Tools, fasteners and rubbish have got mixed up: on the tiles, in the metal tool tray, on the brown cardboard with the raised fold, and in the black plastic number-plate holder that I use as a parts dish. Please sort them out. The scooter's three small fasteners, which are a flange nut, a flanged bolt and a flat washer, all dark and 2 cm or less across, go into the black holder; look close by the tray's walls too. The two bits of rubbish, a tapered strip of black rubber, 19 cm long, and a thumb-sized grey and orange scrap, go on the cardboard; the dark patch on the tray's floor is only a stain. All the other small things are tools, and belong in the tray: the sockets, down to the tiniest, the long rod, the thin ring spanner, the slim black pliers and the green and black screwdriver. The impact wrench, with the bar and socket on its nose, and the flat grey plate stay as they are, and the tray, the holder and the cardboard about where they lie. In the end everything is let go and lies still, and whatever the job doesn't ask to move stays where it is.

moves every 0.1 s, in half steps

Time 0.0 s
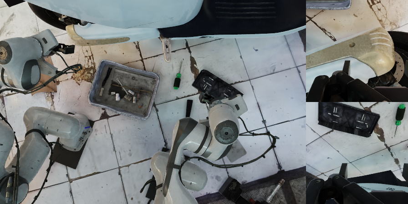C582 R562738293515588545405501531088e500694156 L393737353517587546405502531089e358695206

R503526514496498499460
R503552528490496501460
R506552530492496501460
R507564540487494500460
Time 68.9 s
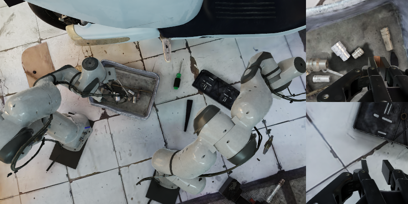C582 R625803323482598502405482527031e554686252 L421813318497599490417503555015e374669252

L405482543
L403484544
L403484544501502502490
L402486542
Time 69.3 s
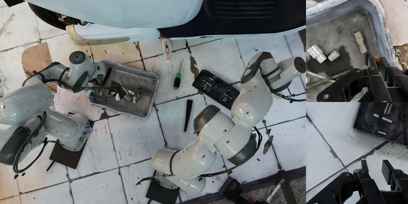C582 R625803323482598502405482527031e554686252 L408811324497599490417503555015e372669248

L426490531
L426492531
L422494531
L409494537
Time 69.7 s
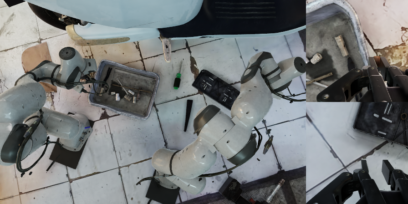C582 R625803323482598502405482527031e554686252 L397810328497599490417503556015e372670247

L424494532
L421494535
L418494538
L407496542503502503490
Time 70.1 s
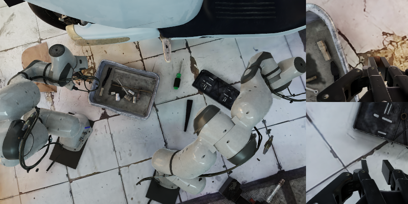C582 R625803323482598502405482527031e554686252 L386809332497600491417502556015e373670247

L426498536
L422502537
L419504540
L406506547
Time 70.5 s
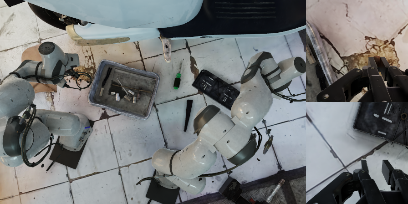C582 R625803323482598502405482527031e554686252 L376808335497600492417502556015e373670247

L397510550
L391514552501502502490
L392516549
L392518549501502504490
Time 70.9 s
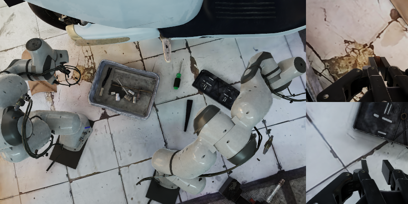C582 R625803323482598502405482527031e554686252 L363808340499600494417503556015e372669253

L390520548
L391520547
L389522546500502506490
L384524546500502506490
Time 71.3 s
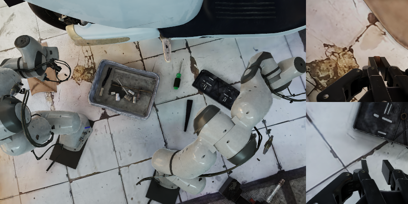C582 R625803323482598502405482527031e554686252 L350809345499600495417502556015e371668260

L386524543500502506490
L386526543
L384528544499500504490
L384530546
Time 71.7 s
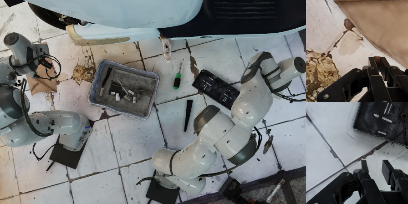C582 R625803323482598502405482527031e554686252 L337810350499600497417501556015e369668268

L408528535
L407530536497500505490
L403532537500500506490
L391534539
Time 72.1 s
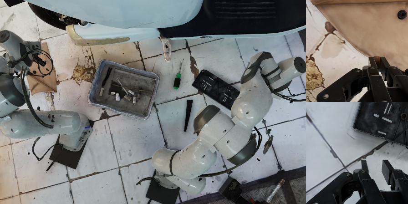C582 R625803323482598502405482527031e554686252 L327811354500600498417501556015e368669277

L401532532500500506490
L396536531498502507490
L395540533498502507490
L386544537498500507490
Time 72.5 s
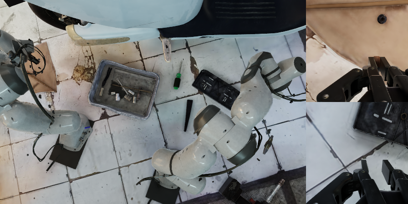C582 R625803323482598502405482527031e554686252 L316814358500600500417500556015e366671286

L404540528496500508490
L413552523496500508490
L425558521496502506490
L431560519496502506490
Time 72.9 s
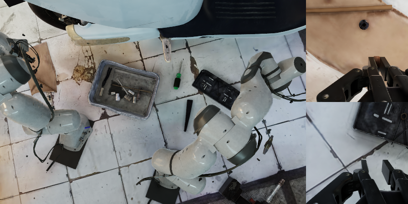C582 R625803323482598502405482527031e554686252 L307818361500600500417500556015e364675294

L442552515496502506490
L451552512496500508490
L461550509496500508490
L467550507497500505490
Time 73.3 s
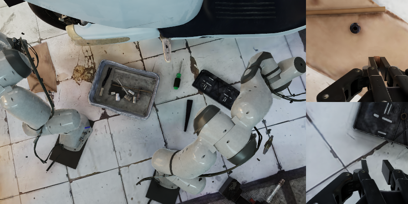C582 R625803323482598502405482527031e554686252 L303822363500600500417500556015e362678300

L470548504497502505490
L469542502497502505490
L471538501496502506490
L473538501497500505490
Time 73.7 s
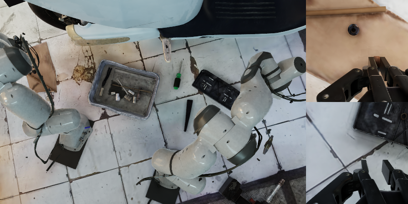C582 R625803323482598502405482527031e554686252 L303826363500600500417500556015e361680303

L473538503498500507490
L475538500498500507490
L475534500497500505490
L477528499497502505490
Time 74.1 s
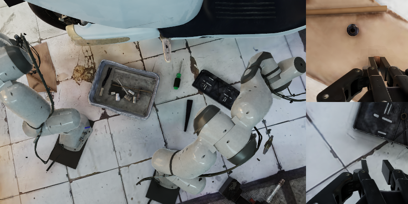C582 R625803323482598502405482527031e554686252 L303828363500600500417500556015e361681305

L475524500497502505490
L475522500497502505490
L475520500497500505514
L477522499497500505514
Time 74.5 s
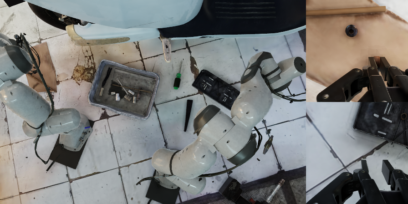C582 R625803323482598502405482527031e554686252 L302829363500600500417500556018e360681306

L478520499497500505514
L485516499497500505507
L492508501
hold
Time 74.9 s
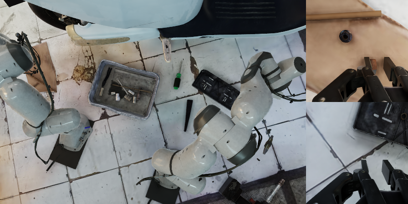C582 R625803323482598502405482527031e554686252 L299831363498600499417499556029e360683308

L500496500
L502494499
L504494499
L504494499
L503494497
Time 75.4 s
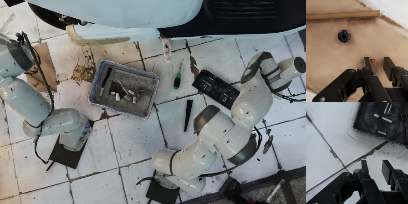C582 R625803323482598502405482527031e554686252 L299831363497600499417498556029e360683309

L504494499
L503494497
L503494497
L503496497
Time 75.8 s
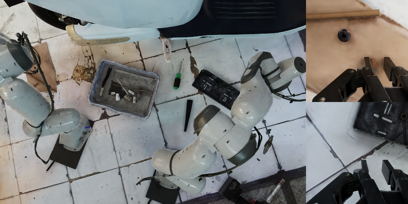C582 R625803323482598502405482527031e554686252 L299831364497600499417498556029e360683308

L503496497
L503498495
L504498494
L504500494
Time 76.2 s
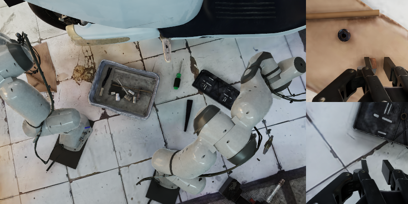C582 R625803323482598502405482527031e554686252 L299831363497600499417498556029e360683308

L505500496
hold
hold
hold
